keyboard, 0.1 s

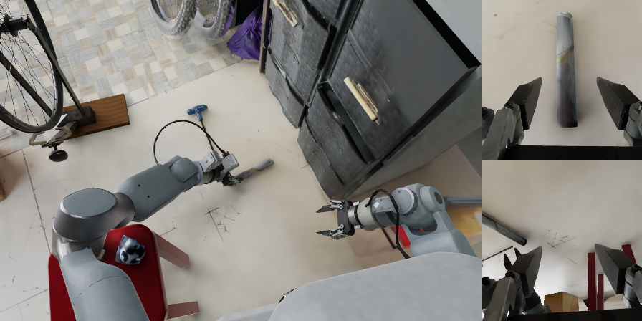R 227 952 195, -54 84 5, -8 1 -100, 59. L -5 1107 407, 56 77 31, 49 0 -87, 59. Camera 1194, 0 93 38, 100 0 0

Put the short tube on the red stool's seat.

L> d9 f11 w3 x1
